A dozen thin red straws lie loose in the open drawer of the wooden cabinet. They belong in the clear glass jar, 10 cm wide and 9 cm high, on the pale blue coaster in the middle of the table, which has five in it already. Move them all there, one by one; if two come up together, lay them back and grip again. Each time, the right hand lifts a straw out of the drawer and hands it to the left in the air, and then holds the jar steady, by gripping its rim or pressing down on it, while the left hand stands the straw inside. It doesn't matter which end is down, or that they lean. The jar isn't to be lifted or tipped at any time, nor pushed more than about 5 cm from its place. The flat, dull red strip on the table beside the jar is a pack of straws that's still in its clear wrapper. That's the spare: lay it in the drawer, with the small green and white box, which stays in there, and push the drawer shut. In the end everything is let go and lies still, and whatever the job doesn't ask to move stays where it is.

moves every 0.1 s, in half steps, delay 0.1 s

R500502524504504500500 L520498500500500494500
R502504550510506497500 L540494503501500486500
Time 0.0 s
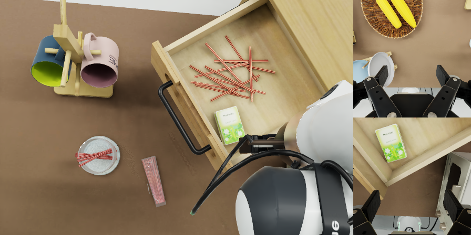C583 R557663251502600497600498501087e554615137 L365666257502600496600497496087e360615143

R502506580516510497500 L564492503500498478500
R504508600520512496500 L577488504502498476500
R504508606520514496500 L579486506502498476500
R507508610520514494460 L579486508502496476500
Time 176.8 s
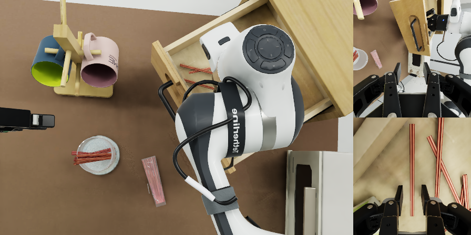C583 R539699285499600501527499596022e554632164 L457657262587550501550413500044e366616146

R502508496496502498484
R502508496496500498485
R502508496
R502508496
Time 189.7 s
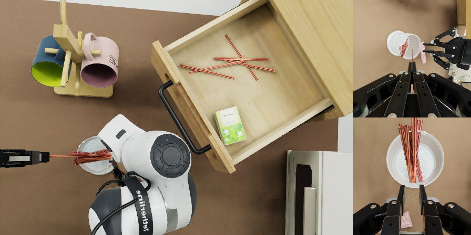C583 R478725246465594497498502600023e546619146 L445700246561579501579439501002e367614137

R494506504
R494506504
R494506502
R494506500
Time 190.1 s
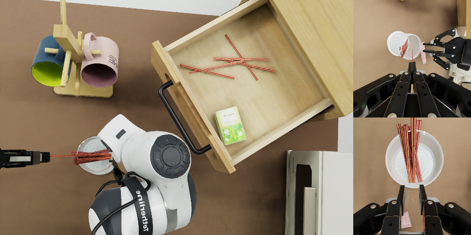C583 R478725247465594498498501600023e546619146 L445700246561579501579439501002e367614137

R496504500
hold
hold
hold
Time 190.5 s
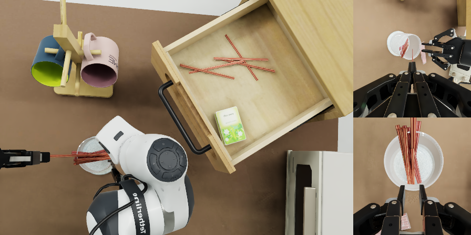C583 R477726247465594500499500600023e545619146 L445700246561579501579439501002e367614137

hold
R502508496
R506516494
R505524492 L508516501
R507528489 L518532501
R505520492 L532558501
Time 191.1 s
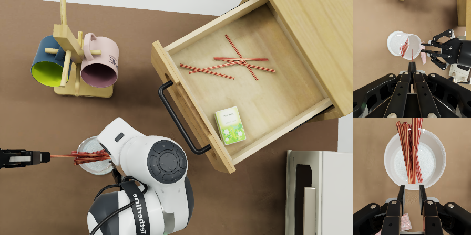C583 R478728246466594500500500600023e545619146 L445700246561579502579439501002e367614138

R503516492 L546578502
R503516492 L546570504
R503516492 L553574506
R503516490 L557576508500502494497
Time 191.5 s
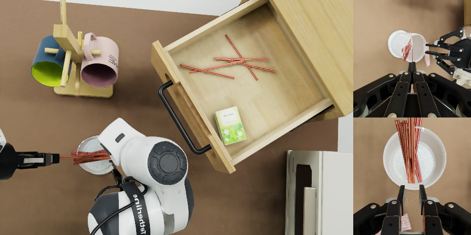C583 R478728246466594501500499600023e545619146 L450711245559580502580441502002e369615142

R503516490 L545558508500502494497
R503516490 L541552507500504494497
R503516490 L537544509502504494497
R503516490 L531528510502504494514
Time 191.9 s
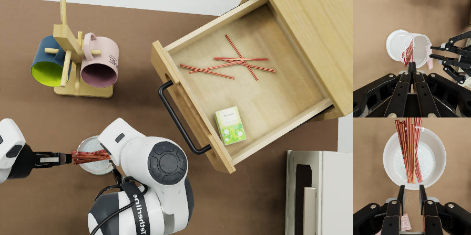C583 R478728246466594501500499600023e545619146 L454718245559581501581441503002e371617146

R503516490 L527518510502504494511
R503516490 L523510510502504494511
R503516490 L521504512504504494500
R503516490 L519502513504504494500
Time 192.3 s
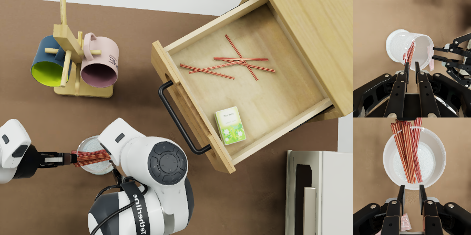C583 R478728246466594501500499600023e545619146 L455721245559581501581441503013e371618148

R503516490 L519502511504504494500
R503516490 L517504509502504494500
R503516490 L513504507
R503516490 L506504506
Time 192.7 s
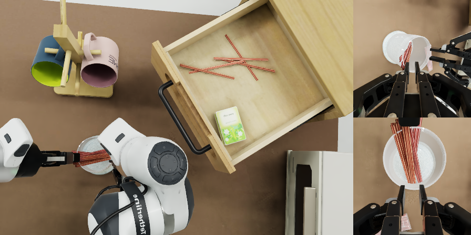C583 R478728246466594501500499600023e545619146 L457721246561579501579439501013e372618149

R503516490
R503516490 L486482501
R503516490 L472462500
R505492492 L462432501500500494500
